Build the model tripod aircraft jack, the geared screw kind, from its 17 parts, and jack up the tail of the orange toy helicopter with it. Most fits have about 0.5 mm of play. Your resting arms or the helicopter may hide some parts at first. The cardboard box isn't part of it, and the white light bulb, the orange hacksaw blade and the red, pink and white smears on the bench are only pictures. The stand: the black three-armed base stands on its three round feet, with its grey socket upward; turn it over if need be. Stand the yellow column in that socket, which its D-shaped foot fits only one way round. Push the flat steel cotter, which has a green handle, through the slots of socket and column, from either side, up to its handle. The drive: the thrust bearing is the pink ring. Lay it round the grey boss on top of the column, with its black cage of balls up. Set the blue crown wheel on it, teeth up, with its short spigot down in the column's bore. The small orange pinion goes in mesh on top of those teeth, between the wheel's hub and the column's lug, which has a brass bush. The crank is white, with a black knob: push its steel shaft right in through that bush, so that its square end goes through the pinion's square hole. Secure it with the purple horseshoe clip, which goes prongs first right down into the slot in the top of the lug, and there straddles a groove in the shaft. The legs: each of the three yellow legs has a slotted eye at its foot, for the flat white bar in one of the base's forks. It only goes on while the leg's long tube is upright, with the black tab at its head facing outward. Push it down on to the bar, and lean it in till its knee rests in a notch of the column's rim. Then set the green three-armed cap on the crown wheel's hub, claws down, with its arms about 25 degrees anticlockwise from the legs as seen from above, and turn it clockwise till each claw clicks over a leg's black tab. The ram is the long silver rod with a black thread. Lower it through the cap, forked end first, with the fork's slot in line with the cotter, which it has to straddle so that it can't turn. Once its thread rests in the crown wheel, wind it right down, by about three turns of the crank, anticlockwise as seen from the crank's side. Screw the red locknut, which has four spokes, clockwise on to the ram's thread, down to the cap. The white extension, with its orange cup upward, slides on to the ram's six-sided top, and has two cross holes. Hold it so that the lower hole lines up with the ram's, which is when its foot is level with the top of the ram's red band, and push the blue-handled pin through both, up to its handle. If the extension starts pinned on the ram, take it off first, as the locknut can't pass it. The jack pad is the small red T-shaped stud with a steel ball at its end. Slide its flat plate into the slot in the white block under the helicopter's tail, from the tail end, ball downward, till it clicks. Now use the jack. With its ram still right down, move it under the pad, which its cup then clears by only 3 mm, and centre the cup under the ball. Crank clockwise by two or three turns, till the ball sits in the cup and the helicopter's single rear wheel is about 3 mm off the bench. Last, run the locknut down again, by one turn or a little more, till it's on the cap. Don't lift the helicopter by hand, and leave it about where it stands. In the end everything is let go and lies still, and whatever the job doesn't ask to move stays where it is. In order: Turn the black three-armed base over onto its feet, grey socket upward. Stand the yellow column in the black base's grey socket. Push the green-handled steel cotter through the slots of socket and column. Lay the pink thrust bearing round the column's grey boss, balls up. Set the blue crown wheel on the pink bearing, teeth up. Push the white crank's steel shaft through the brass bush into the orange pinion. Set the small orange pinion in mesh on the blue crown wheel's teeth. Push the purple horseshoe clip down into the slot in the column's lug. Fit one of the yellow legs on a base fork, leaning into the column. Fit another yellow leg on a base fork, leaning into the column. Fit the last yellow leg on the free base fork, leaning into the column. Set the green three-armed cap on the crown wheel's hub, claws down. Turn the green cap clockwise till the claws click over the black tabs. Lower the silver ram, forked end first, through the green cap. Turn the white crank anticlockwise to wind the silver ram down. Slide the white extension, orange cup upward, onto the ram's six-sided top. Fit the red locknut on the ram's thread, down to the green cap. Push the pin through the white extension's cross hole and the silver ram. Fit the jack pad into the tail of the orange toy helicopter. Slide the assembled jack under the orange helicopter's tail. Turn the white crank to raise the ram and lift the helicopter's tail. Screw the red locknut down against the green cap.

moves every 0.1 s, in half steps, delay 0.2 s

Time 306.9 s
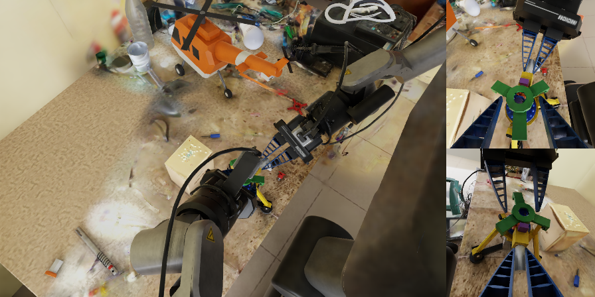C561 R522656322424546455438469572014e627581362 L511649313539564566581510442054e486592203

L499500501500500500460
L499500501500500500462
L499500501500500500462
L499500501500500500462
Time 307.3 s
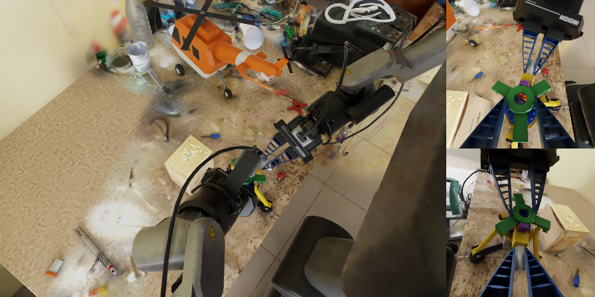C561 R522656322424546455438469572014e627581362 L511650313539564566581510442040e486592203

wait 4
L499500499503496497490
L497500497505490493490
L496500496504488489490
L495500497504490489490
L492502497505490490490
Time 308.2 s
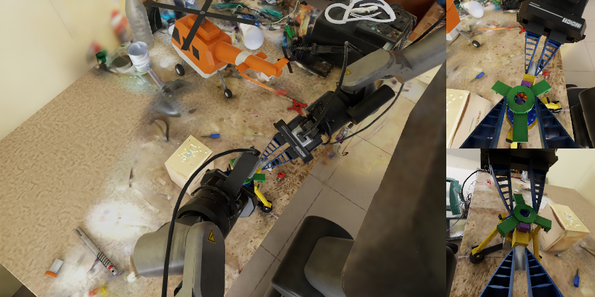C561 R522656322424546455438469572014e627581362 L511649313539561569584508446040e487593202

L493502495505488490490
L493500495505488490490
L495500497505490490490
L495502497503494492490
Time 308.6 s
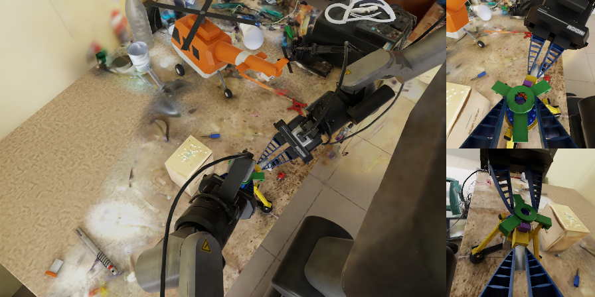C561 R522656322424546455438469572014e627581362 L510649313538556574588504452040e490593199

L495502497502498493490
L496502498502506496490
L499502499500512500490
L497504500500514500490
